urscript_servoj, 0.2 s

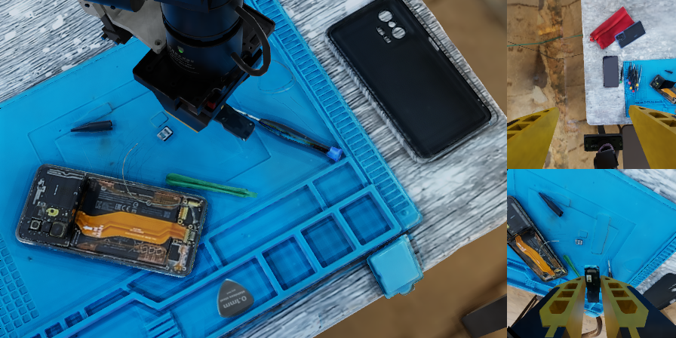R joints 46 131 117 -75 -4 21, 308 -67 75, -3 6 -100, 42 -91 -7, 19. L joints 13 78 98 -84 6 12, 275 443 307, 46 -1 -89, -2 -100 0, 94. Camera 56 30 667, 28 -16 -95, -50 -87 0
servoj([0.8039, 2.2946, 2.0488, -1.3007, -0.0615, 0.3680]) # right
rq_move(203) # right
servoj([0.2261, 1.3548, 1.7176, -1.4655, 0.1131, 0.2127]) # left
rq_move(0) # left

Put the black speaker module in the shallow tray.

servoj([0.8439, 2.2431, 1.9611, -1.3093, -0.0736, 0.1543]) # right
rq_move(216) # right
